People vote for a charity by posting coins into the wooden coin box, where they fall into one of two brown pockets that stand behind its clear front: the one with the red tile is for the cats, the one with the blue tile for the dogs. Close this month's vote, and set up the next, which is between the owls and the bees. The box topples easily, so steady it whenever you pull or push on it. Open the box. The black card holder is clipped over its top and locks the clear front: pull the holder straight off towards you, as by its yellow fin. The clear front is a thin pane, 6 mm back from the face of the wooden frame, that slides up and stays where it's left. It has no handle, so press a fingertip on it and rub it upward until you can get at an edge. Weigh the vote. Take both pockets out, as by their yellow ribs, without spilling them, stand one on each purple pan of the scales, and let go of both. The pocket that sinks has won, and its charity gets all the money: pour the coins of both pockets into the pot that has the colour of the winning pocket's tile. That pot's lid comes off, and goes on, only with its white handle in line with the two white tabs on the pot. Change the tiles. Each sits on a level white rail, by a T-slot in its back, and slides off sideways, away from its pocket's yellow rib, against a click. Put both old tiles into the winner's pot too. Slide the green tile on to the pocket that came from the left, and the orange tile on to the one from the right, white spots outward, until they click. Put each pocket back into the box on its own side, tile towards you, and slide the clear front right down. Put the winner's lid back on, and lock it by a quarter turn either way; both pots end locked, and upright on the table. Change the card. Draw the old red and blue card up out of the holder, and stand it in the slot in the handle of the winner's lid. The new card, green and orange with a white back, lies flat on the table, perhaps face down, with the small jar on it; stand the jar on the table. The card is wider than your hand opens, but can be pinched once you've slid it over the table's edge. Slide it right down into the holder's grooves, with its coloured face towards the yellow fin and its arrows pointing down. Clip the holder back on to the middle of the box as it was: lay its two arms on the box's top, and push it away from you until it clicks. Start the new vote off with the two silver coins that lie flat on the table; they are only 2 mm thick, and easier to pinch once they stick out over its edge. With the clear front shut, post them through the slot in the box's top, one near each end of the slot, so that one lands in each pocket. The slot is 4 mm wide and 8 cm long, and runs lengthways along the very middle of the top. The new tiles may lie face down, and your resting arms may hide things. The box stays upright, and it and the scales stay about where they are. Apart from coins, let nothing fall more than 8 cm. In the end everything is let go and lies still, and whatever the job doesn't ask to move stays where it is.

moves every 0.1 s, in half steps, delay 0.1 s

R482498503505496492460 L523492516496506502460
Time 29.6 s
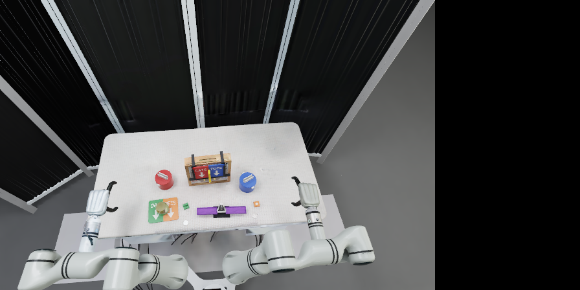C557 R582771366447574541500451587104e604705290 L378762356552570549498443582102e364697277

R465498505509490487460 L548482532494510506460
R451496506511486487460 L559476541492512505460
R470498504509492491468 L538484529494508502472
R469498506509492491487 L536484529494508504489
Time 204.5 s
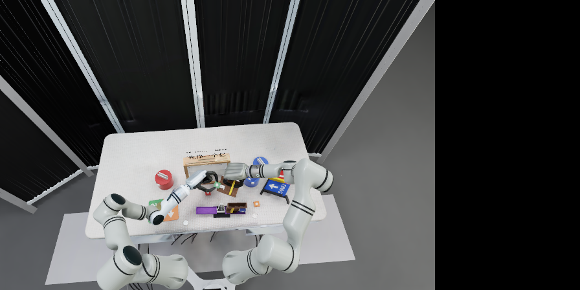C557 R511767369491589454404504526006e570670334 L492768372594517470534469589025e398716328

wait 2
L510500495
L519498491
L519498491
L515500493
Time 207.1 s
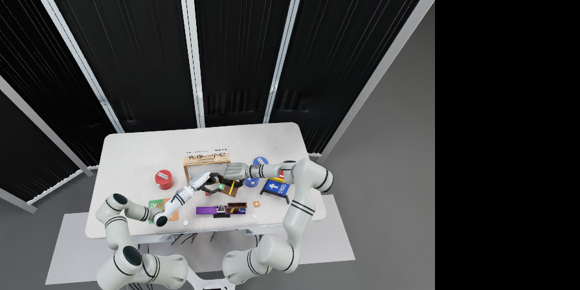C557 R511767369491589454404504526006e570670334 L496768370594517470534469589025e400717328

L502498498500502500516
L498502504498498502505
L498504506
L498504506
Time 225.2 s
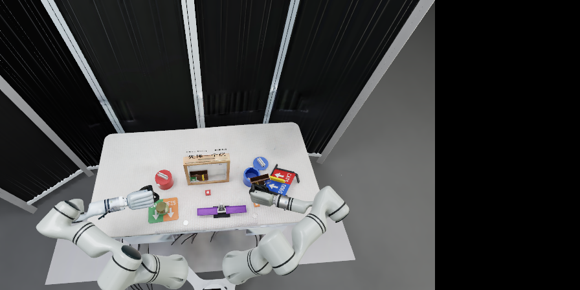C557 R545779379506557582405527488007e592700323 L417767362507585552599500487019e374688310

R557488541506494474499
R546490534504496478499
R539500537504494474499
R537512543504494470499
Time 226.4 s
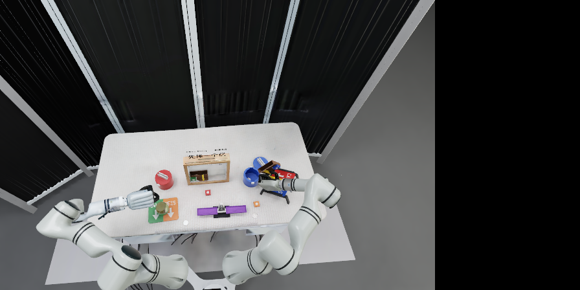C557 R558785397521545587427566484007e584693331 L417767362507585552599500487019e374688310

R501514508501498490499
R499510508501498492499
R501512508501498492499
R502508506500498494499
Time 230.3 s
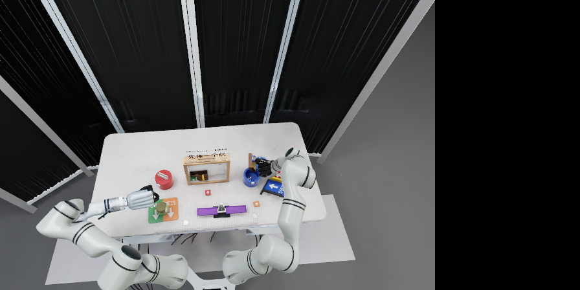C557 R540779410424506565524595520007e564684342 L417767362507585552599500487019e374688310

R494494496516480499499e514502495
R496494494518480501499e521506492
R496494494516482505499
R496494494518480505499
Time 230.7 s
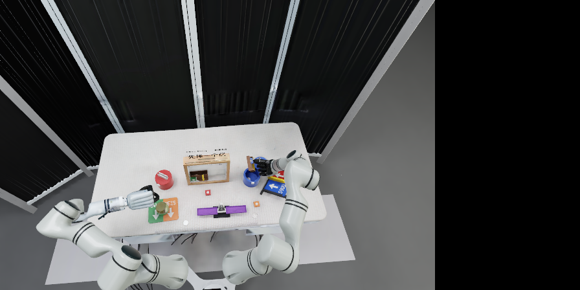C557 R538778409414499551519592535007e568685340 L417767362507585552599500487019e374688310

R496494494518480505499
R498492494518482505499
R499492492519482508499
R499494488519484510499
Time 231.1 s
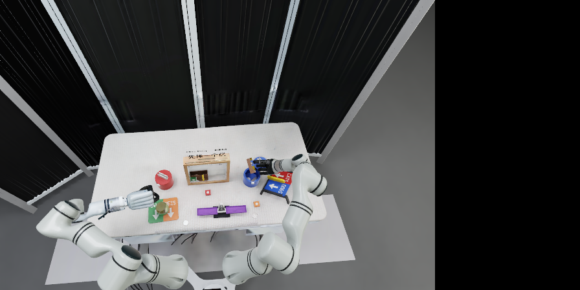C557 R537777407407490535509586551007e575690337 L417767362507585552599500487019e374688310

R501494488519486512499
R503492488521486512499
R503490486521486512499
R503490486521486514499
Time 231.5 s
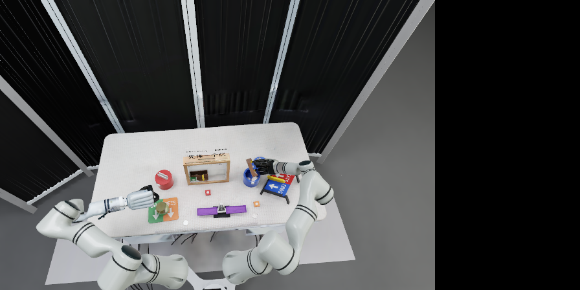C557 R537775404404479520497577564007e581696333 L417767362507585552599500487019e374688310

R503494492511492509499
hold
hold
hold
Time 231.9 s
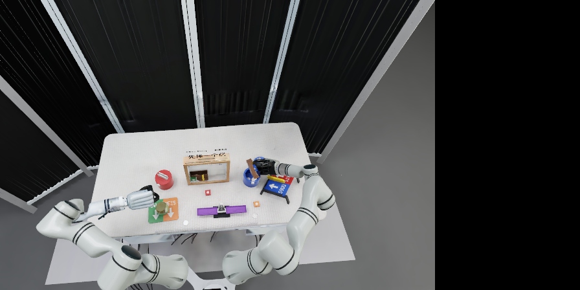C557 R537775403405474516492573568007e582699332 L417767362507585552599500487019e374688310

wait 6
R499502508488510495499
R499504514475518490499
R499502518473518486499
R499502518475518484499
R501502514477520486499
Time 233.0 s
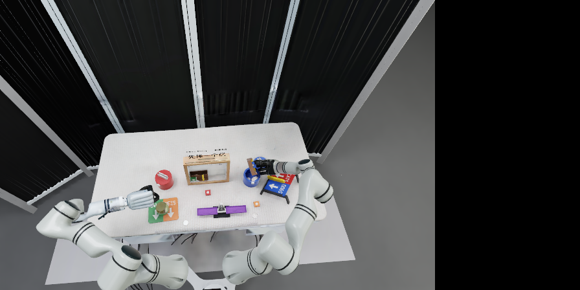C557 R537776407407486535506586551007e577691336 L417767362507585552599500487019e374688310

R505500512477522488499
R509502511479524492499
R507500511480524494499
R509502509478526496499
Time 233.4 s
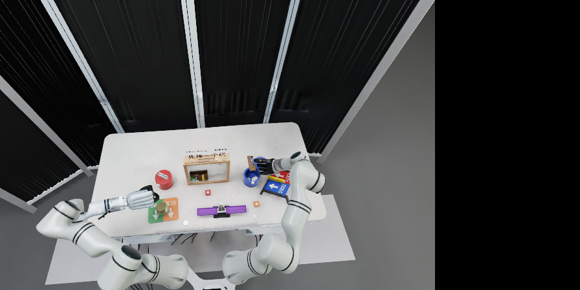C557 R539776409416498554519592533007e569684340 L417767362507585552599500487019e374688310

R510502507478526496499
R510504505480524502499
R510504503483524507499
R516506501485526513499
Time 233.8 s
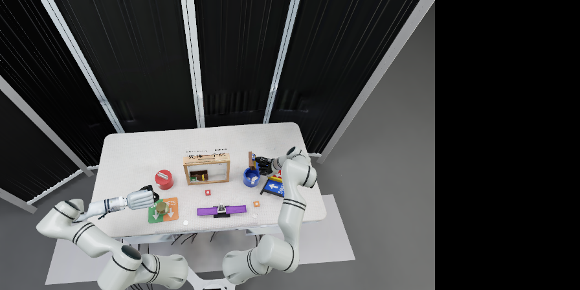C557 R542777411429505570522596515007e564682342 L417767362507585552599500487019e374688310

R514506501485524517499
R520508498484526521499
R518508495486526521499
R518508497486528521499
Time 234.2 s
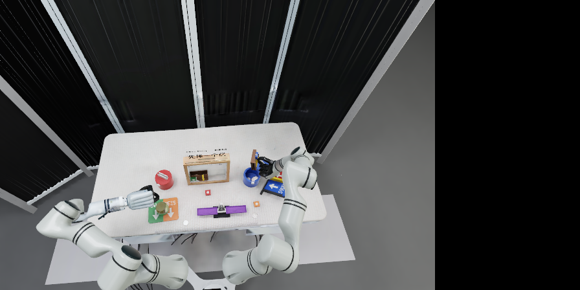C557 R545778411443504582510600501007e566686341 L417767362507585552599500487019e374688310

R516506499486528521499
R516506495486528519499
R517506491487528517499
R517504489485528517499
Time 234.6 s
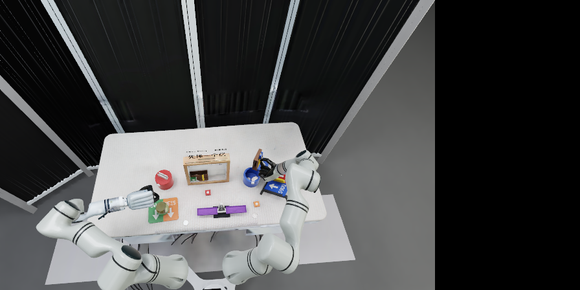C557 R549779410461507592495599491007e569688340 L417767362507585552599500487019e374688310

R517504489485530515499
R517504489485530513499
R519502489485532513499
R521502490485532513499
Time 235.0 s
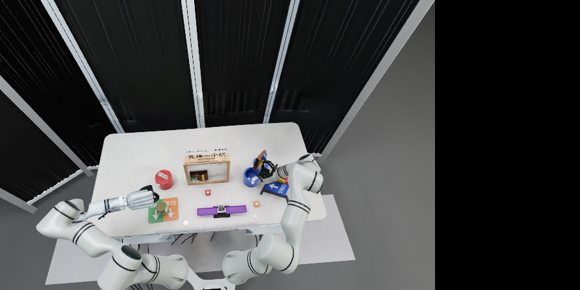C557 R552780408482515597480596482007e571687339 L417767362507585552599500487019e374688310

R519504489485530513499
R515500485485528515499
R510498479485526517499
R493488459486520523499
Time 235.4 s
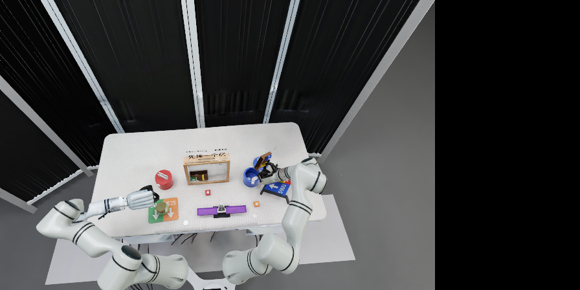C557 R554780405500525597465591476007e573684337 L417767362507585552599500487019e374688310

R478480444490516529499
R471478440489514533499
R470478442489514533499
R483486465494508520499
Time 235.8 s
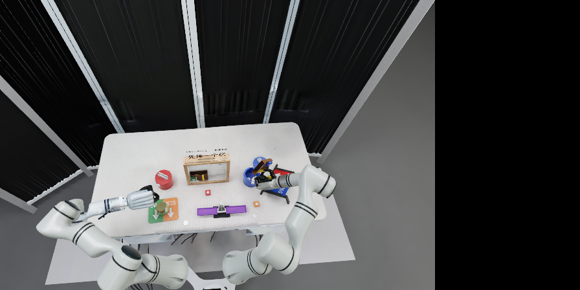C557 R548776392503534594443578474007e578681334 L417767362507585552599500487019e374688310

R481494466494508520499
R469494455492512529499
R460502445487514535499
R460508451489514533499
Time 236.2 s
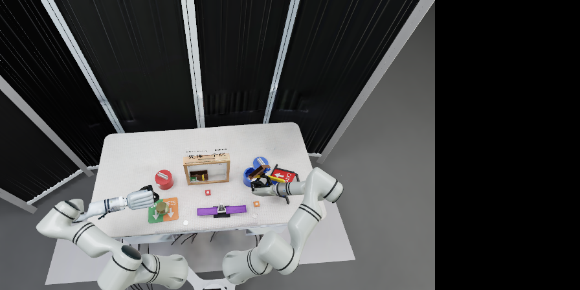C557 R543776384503540592428565475007e583684330 L417767362507585552599500487019e374688310

R456516452489512535499
R454520452487512535499
R457518457488512531499
R463514463490510527499
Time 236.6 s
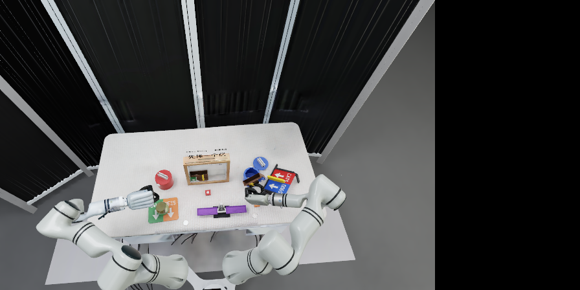C557 R533779374501548588413543477007e587692328 L417767362507585552599500487019e374688310

R472512472492508521499
R483508483497506512499
R485506487497504510499
R485506485495504512499
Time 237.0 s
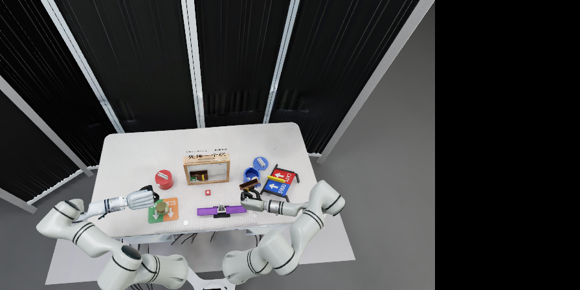C557 R529781370499551586408533480007e589699326 L417767362507585552599500487019e374688310

R485506485497504512499
R489504489497504508499
R489504489497504508499
R489504489497502508499
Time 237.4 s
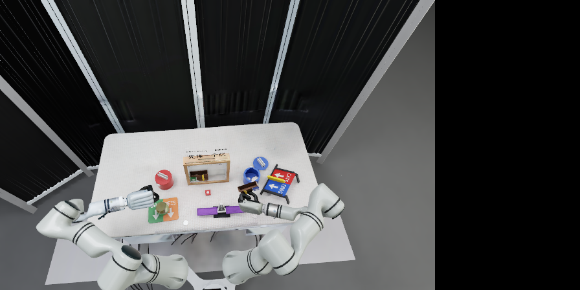C557 R527782368498553585405526482007e589703325 L417767362507585552599500487019e374688310

R489504489497502508499
R491504491498502506499
R494502494
hold
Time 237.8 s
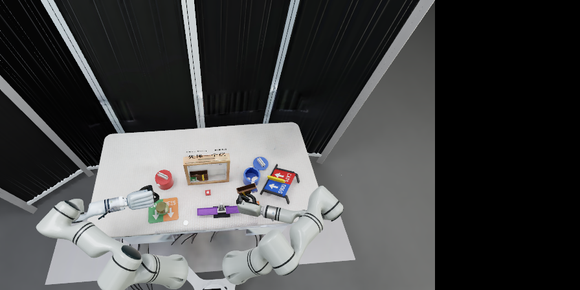C557 R525783366497554584404522482007e590707324 L417767362507585552599500487019e374688310

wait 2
R479506480497506516499
R461516463492512529499
R470514470492508519499
R476510478495506518499
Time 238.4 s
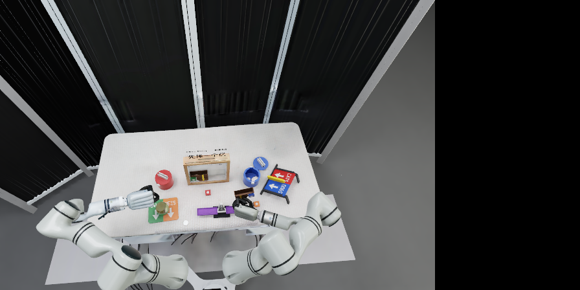C557 R520785361494557582401509487007e590715321 L417767362507585552599500487019e374688310

R472510476494508522499
R470514468492508521499
R485508483495504512499
R487506487497502510499
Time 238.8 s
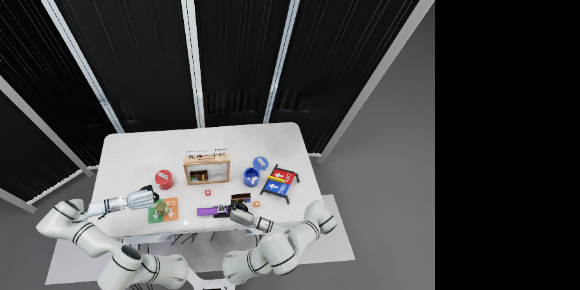C557 R515786356490559580400496491007e589723317 L417767362507585552599500487019e374688310

R485506487497504510499
R483506483495504510499
R489504487497502510499
R491504491497502508499
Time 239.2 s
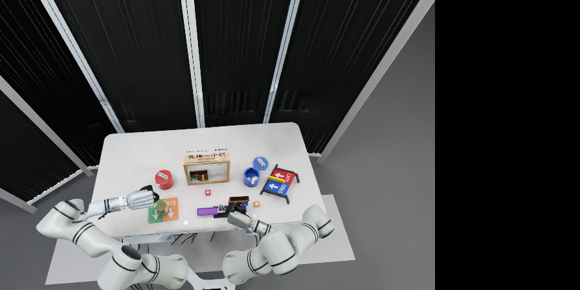C557 R513787354488560579401489494007e587728315 L417767362507585552599500487019e374688310

R489504489497502508499
R489504489497504508499
R491506489498502506499
R494504496
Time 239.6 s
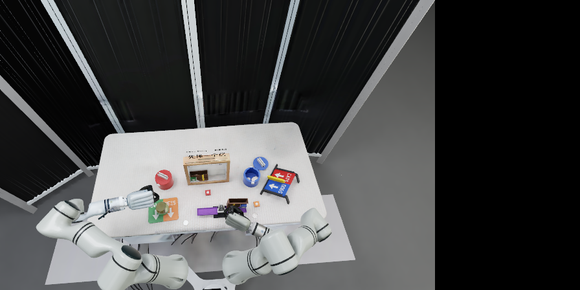C557 R511788352487561578401484496007e586731313 L417767362507585552599500487019e374688310

hold
hold
hold
R498512496500500498499
R497522492498502494499
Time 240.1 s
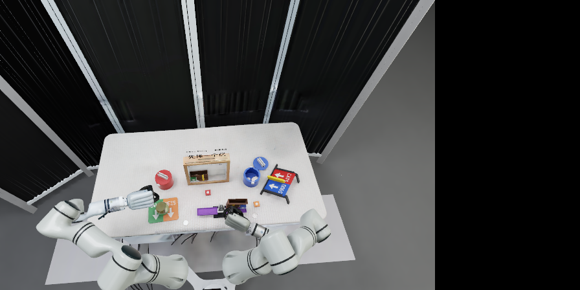C557 R511789352487561578401484496007e586732312 L417767362507585552599500487019e374688310

R497528492498500494499
R498526496
R500516498
R498512498
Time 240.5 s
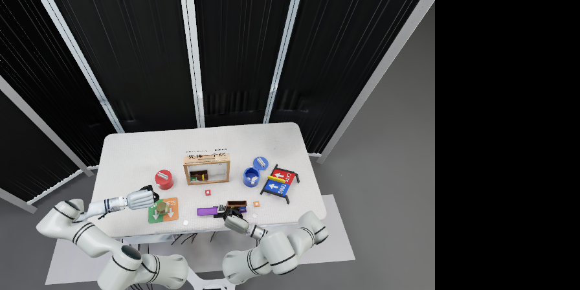C557 R510794351489561578401487496007e584735311 L417767362507585552599500487019e374688310

R500514498
R500516498
R500512498
R498512498
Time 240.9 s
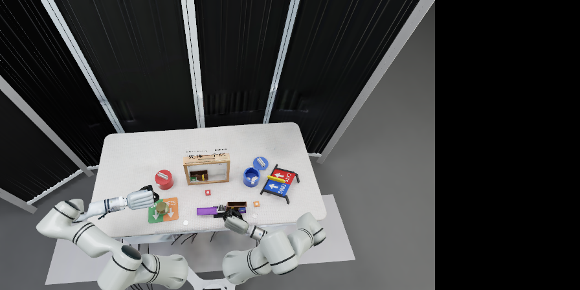C557 R510796351489561578401486496007e583737311 L417767362507585552599500487019e374688310

R500514498
R500510498
hold
hold
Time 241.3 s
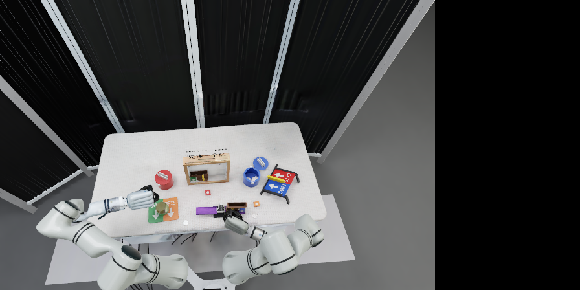C557 R510798351489561578401486496007e582738310 L417767362507585552599500487019e374688310

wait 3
R498502496500500500525 L527506490500500502500
R498500496500500500525 L556512482500500506500
R500500496500500500513 L568512477500500506500
R502498498 L566512481499500508500
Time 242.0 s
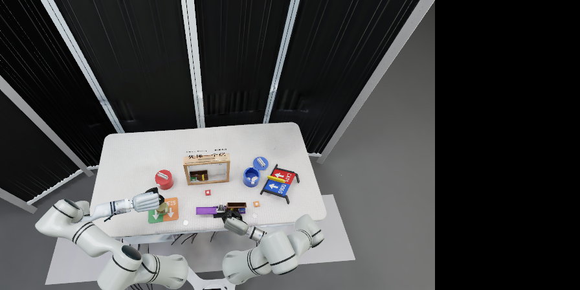C557 R510798350488562578401486496020e582738310 L426769359504585553599503486019e375685311

R502498498 L566514479497500508500
R502496498 L566512481498500506500
R503490484500500500515 L566512479498500506500
R504486470500500500515 L568514479499500508500
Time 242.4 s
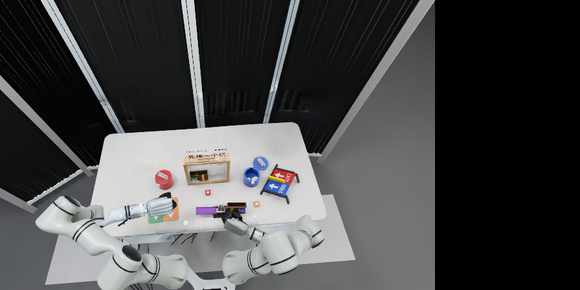C557 R510797348488562578401486496027e583737309 L439771355500585552599509486019e377683312

R505488464498500498508 L570514477497500508500
R502468476494496496500 L570514477498500506500
R501448490490490493500 L570514477498500506500
R502438500491488491500 L568516475496500506500
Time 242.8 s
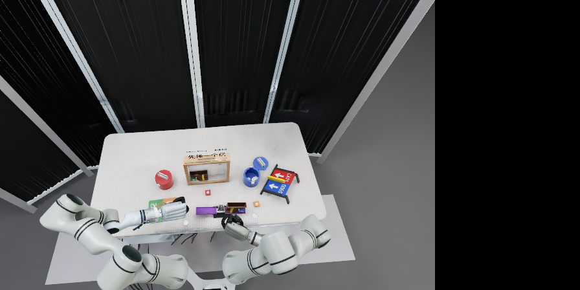C557 R510791343486565574401487493033e587730311 L453774351495585553598515486019e378686314

R511446515491490489500 L570518479
R518454527491490491500 L572518482498498502500
R521458534493490491500 L570518481
R527462540495490492500 L572520482494496500500
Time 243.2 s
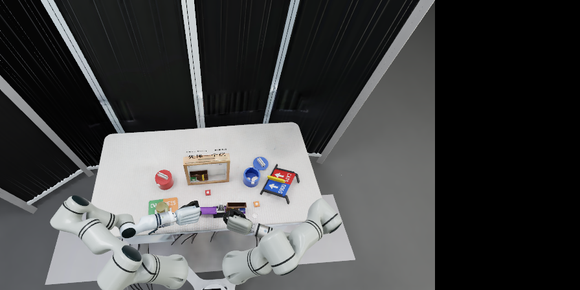C557 R512781346485572568401492486033e591713319 L467777348492584554597518486019e380696317

R532466551493490491500 L571522488498496500500
R534466555495490492500 L575522486496496496500
R534464555496490494500 L575520492498496494500
R534466555496490494500 L573522496500496496500
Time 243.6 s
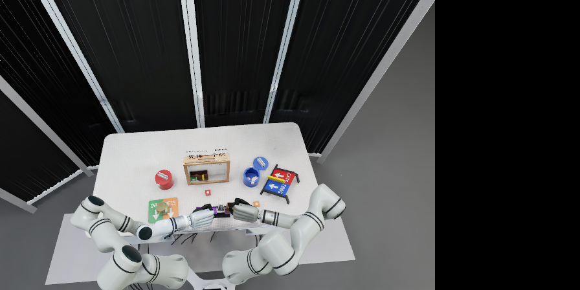C557 R519776356484578561402496480033e589699326 L481781346492583555598517489019e388709323

R532466555496490494500 L570524497502496496500
R532464553496490494500 L572524498502496494500
R532464553496490494500 L572522500504496494500
R528468550496492494500 L568518499504498496500
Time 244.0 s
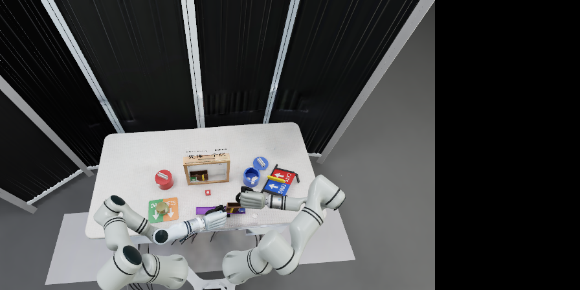C557 R527770366484582555403499474033e586690329 L495786347492581558599515492019e400719327

R515476533498494496500 L544512497
R505486512 L534510499502498498500
R500494502 L534510503e529530492
L534510499500498498500
